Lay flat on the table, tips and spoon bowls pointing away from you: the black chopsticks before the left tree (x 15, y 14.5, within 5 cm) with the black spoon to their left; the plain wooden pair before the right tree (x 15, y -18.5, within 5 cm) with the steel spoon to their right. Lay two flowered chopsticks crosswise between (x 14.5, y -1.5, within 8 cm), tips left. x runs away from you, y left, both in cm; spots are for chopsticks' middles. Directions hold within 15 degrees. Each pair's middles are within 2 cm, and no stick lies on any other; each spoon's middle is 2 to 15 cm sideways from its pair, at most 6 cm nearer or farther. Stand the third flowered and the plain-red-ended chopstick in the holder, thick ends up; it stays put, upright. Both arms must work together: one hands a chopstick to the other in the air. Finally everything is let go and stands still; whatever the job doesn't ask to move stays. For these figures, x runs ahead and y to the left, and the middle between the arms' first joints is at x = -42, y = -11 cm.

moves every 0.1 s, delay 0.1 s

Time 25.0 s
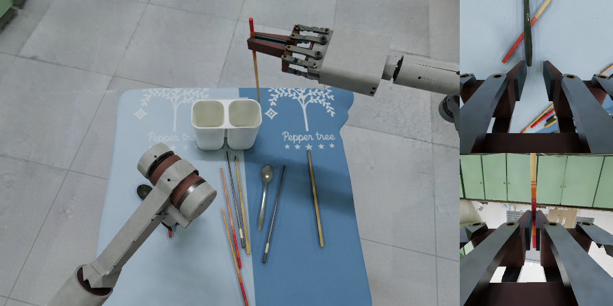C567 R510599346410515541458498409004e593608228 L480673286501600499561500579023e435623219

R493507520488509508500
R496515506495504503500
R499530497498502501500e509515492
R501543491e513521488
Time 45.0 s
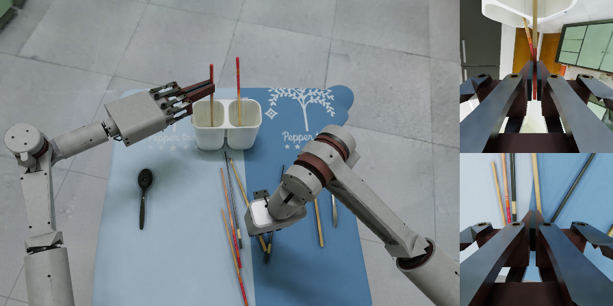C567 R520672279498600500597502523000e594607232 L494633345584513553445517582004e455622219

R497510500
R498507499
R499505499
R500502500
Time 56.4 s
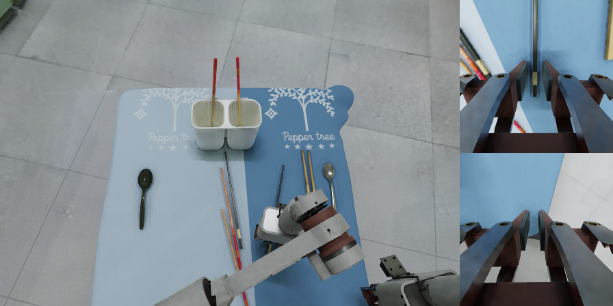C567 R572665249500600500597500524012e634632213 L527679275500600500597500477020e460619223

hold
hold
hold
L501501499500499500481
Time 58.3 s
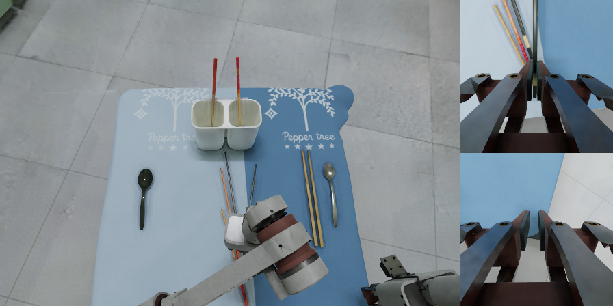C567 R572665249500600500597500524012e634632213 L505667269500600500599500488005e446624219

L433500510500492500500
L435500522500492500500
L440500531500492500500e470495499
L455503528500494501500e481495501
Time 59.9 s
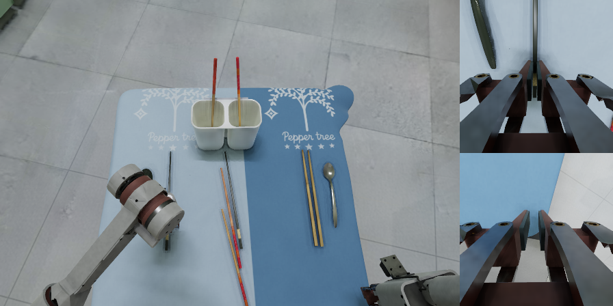C567 R572665249500600500597500524012e634632213 L470679282501600500600499504005e425626213

hold
R505500500501499500518 L500500500500500500514
R510500500501499500518 L500500500500500500508
R522500500500500500511 L500492500
R532500500 L500484500
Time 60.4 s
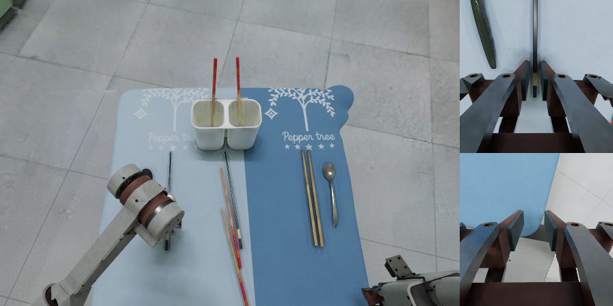C567 R576664250499600501597501525029e638632212 L469678281500600499600500504013e425625214

R525500500 L505476501500499502500
R515500500 L509470501500499503500
R507500500 L527480501500499509500
R502500500 L542492501500497515500
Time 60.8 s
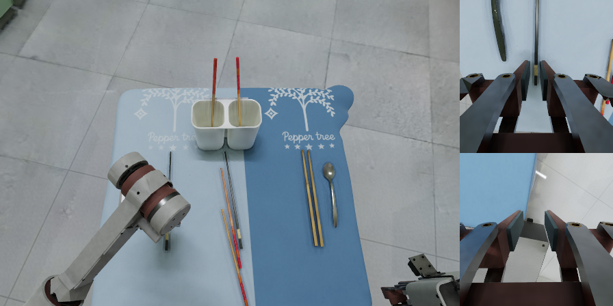C567 R584664250499600501597500525029e644633211 L473668282492600499599508506013e434621220

L559497500499497519500
L567499501499497523500
L564498500499497522500
L557498500499497520500
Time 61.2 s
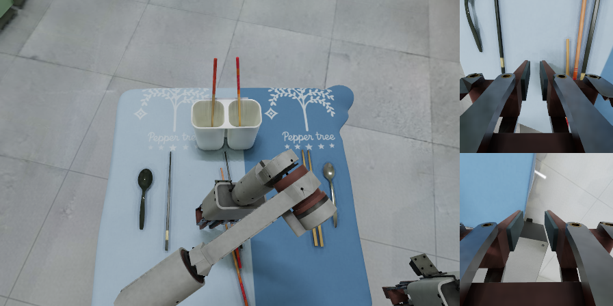C567 R584664250499600501597500525029e644633211 L499669282461592494591539511013e463610230

L538501500499498513500
L519503499500499507500
L504508499500499503500
L494508500
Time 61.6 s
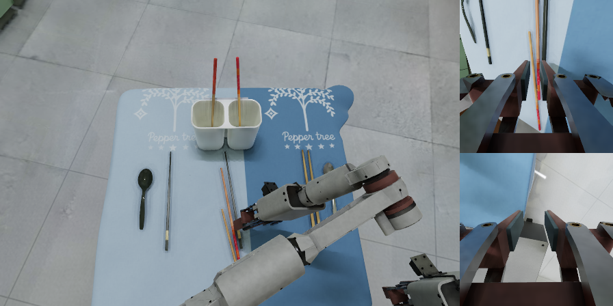C567 R584664250499600501597500525029e644633211 L509671282449586492585551512013e482599233

L494509500
L495509499
L496505499
L498503500e502507494
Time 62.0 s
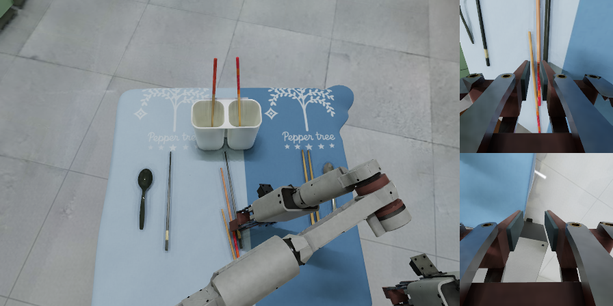C567 R584664250499600501597500525029e644633211 L507674282449586491585551512013e481599233

Le503506494
L501501498
hold
hold
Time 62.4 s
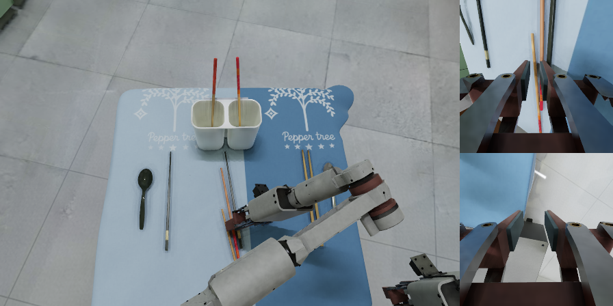C567 R584664250499600501597500525029e644633211 L506675282449586491585552513013e481601232

hold
hold
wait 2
L501502500500500500487
L501505500500500500487
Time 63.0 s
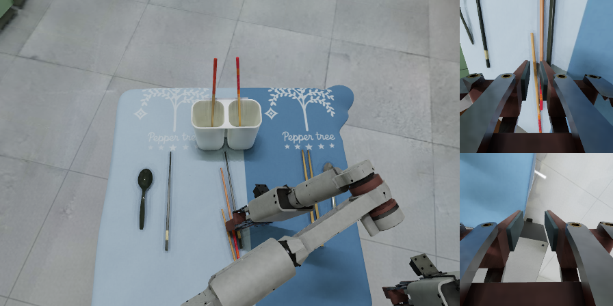C567 R584664250499600501597500525029e644633211 L506675282449586492585552513004e481601232

L499506500
L497506500
L498504500
L499504500
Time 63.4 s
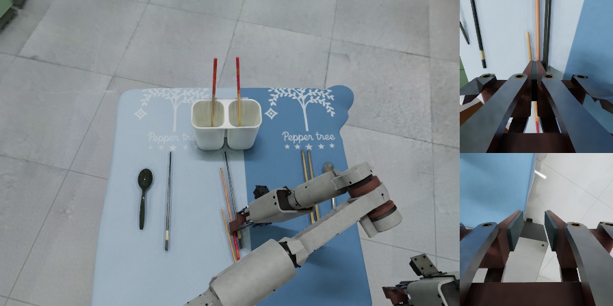C567 R584664250499600501597500525029e644633211 L506677282449586492585551513000e482601232

L502502500
L504500500
L507501500
L508501501
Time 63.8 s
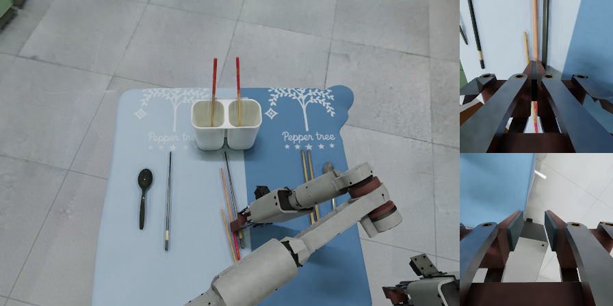C567 R584664250499600501597500525029e644633210 L508678282449586491585551513000e483598233

L508499503
L509498504
L506496505
L506498502
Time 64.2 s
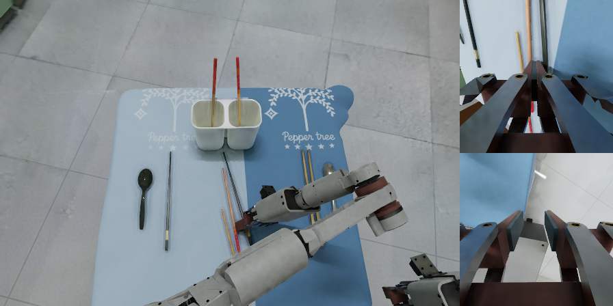C567 R584664250499600501597500525029e644633210 L510678283450586492585551513000e483592237

L504494501500499500500
L502489501500498499500
L503485502502497487500
L505484501505495475500
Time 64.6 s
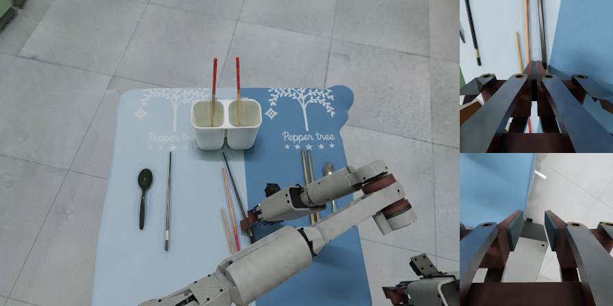C567 R584664250499600501597500525029e644633210 L516673283459591493590541515000e477595237

L503489502506493471500e433551486
L502495501505493470500e444555472
L500506498502495479500
L497510499501498490500
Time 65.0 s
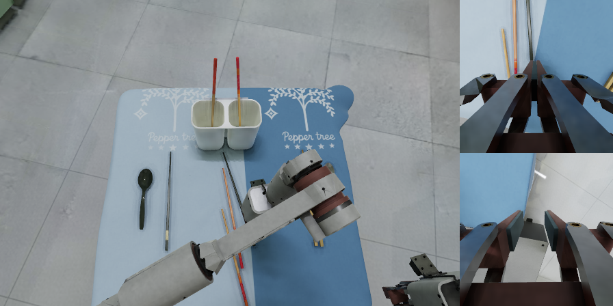C567 R584664250499600501597500525029e644633210 L515670284497600499596503527000e455610232

L496511499501499497500
L496511499
L498508500e503507493
L499505500e505506494
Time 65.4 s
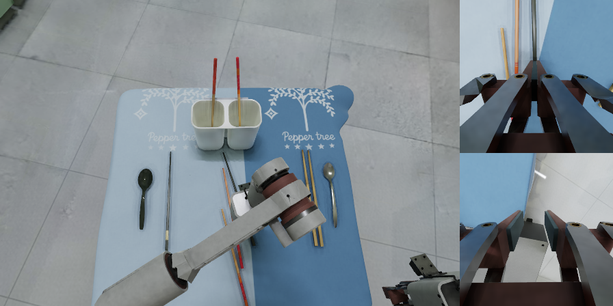C567 R584664250499600501597500525029e644633210 L513675284499600500596500528000e450615229

L500502499
hold
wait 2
L502504501499499500520
L503507501499497500520
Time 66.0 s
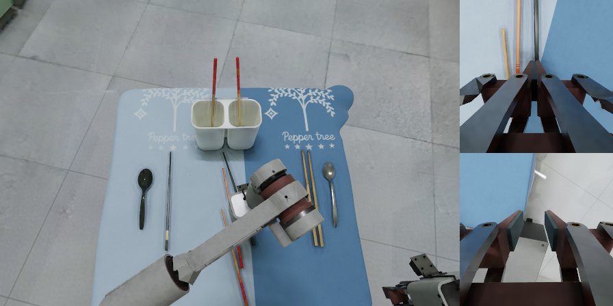C567 R584664250499600501597500525029e644633210 L514676284499600499596501528003e451616228

L502506500500498500517
L503504500
L501504500
L500504499
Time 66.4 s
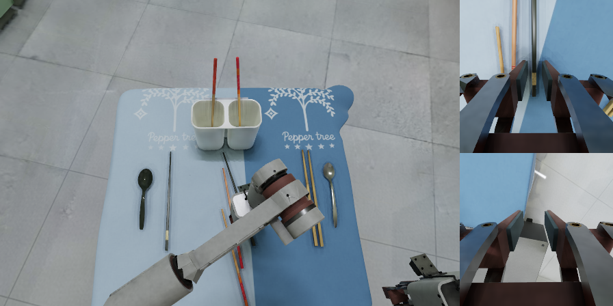C567 R584664250499600501597500525029e644633210 L515678284500600499595500530019e452616228

L500503499
L500503500
hold
hold
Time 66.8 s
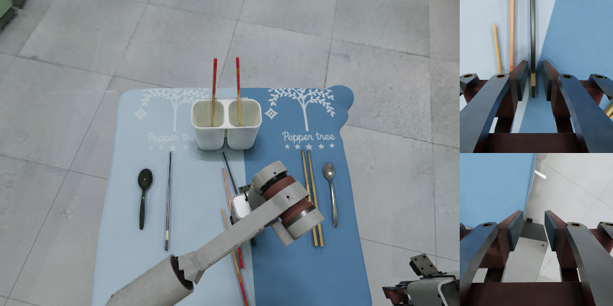C567 R584664250499600501597500525029e644633210 L515679284500600500595500530019e452616227

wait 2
L499500499500500500481
L498501499500500500481
L499501499500500500490
hold
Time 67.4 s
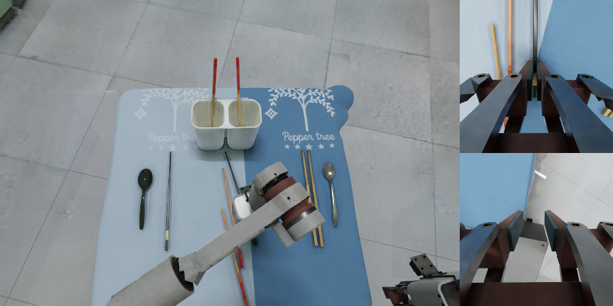C567 R584664250499600501597500525029e644633210 L516679284501600500595500530005e452617227

hold
hold
R496501500500500500494 L500495498500500500504
R493501500500500500494 L501490496
R476501500500500500492 L501479491
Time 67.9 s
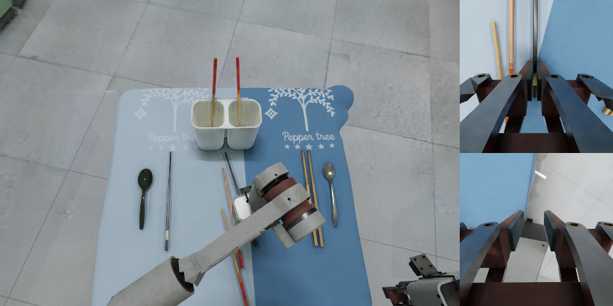C567 R583665250499600501597500525024e641633211 L515677283500600499596500530005e451617227

R460501500500500500495 L500469486
R445502500 L485477484500503499500
R436502500 L471488483499506499500
R433501499 L453496488499508500500e466512487
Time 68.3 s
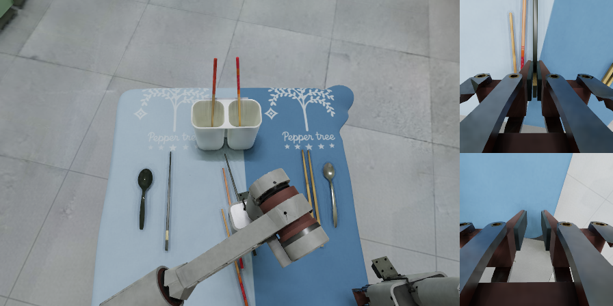C567 R562666248500600500597500524019e626631213 L510668275501600499597500525005e445618225

R434502499 L441500495499510500500e457511486
R433501499 L440501505499510500500
R433501499 L440501514499510500500
R436501499 L451502520499507501500
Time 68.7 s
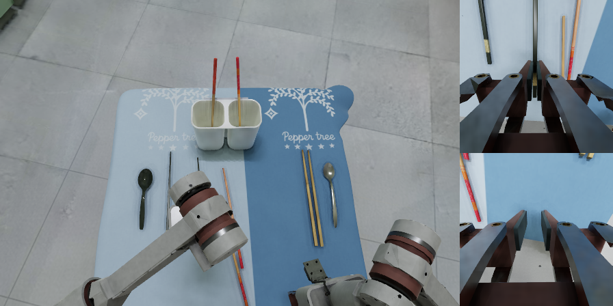C567 R533667248499600500597501524019e604626215 L485668276501600497600499508005e429620222

R437501499 L463504523499504501500
R450503498 L479508515
R464505498 L489512507
R483510499 L495512501
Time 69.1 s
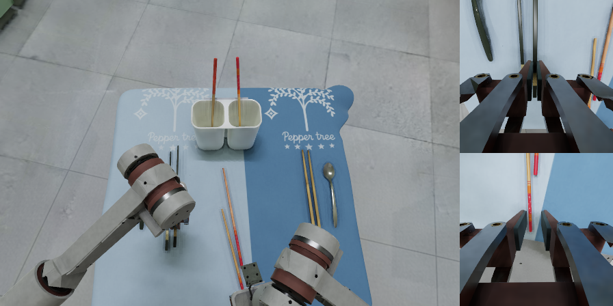C567 R512669247499600500597501525019e589619215 L475671282501600496600499504005e421617222

R497513499e505498506 L496511500
R502513499e510500508 L498507500
R505512502 L498504499
R503508501 L499502500
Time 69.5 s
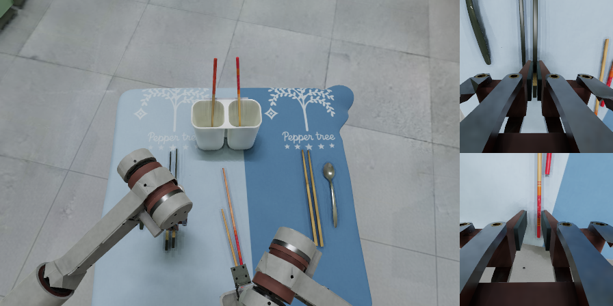C567 R511674247499600500597501525019e589618216 L474674282501600496600499504005e420618221

R501505500
R501503500
Re504498506
Re503497506
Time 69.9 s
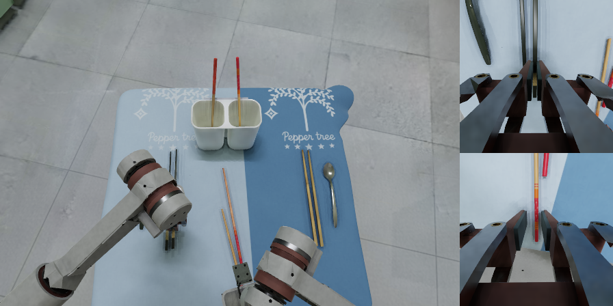C567 R511676246499600499597501525019e590619217 L474674282501600496600499504005e420618221

hold
hold
hold
hold
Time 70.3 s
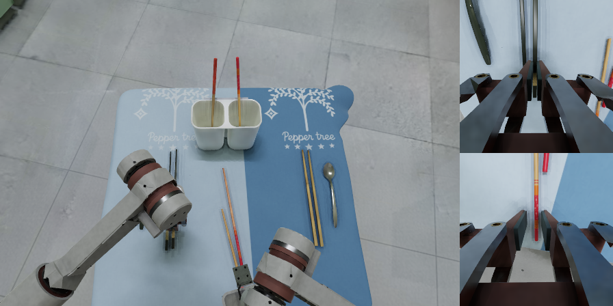C567 R511676246500600500597500525019e590618217 L474674282501600496600499504005e420618221

hold
R501500500 L499500500
R502501500 L497501500
R502504500 L497503500
R502506500 L497504500
R502506500e506498506 L498504500
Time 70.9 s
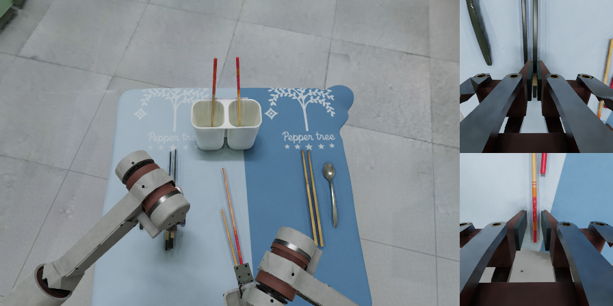C567 R512676247499600501597501525019e591619218 L473675282501600496600499504005e419618221

R501505500e506497507 L499504500
R502505501 L500503499
R501504500 L500503499
R500502500
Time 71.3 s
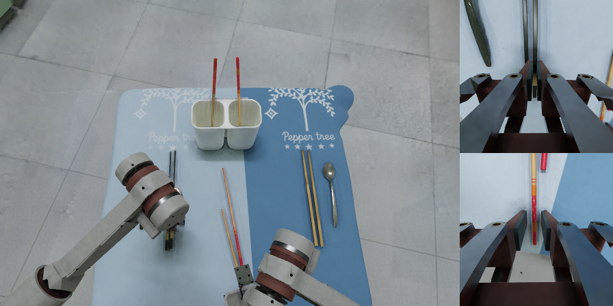C567 R512679247499600500597501525019e593619219 L473677282501600496600499504005e419618220

hold
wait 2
R500500499500500500495
R500500499500500500495
R500500500500500500492
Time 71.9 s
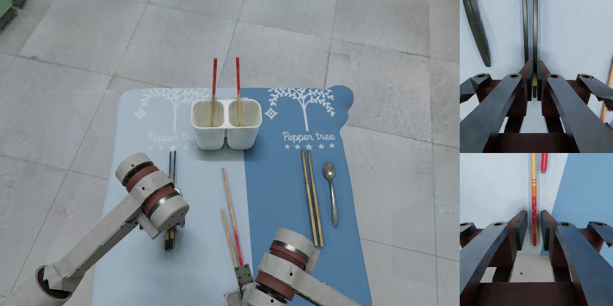C567 R512679247499600500597501525015e593619219 L473677282501600496600499504005e419618220

R500500500500500500493
R500500499500500500494
R500500500500500500495
R500500500500500500495
